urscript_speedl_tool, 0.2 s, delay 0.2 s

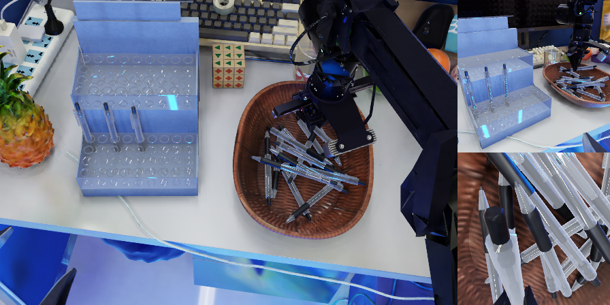R 166 658 493, -2 100 4, -92 0 -39, 10. L -195 539 211, 52 2 85, 85 1 -52, 88. Camera 724, 3 83 55, 100 -4 0

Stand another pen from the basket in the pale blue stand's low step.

speedl(in_tool([-0.016, -0.002, -0.108, 0.02, -0.17, -0.53]), a=5) # right
rq_move(255) # right
speedl(in_tool([0.000, 0.000, 0.000, 0.00, 0.00, 0.00]), a=5) # left
rq_move(0) # left
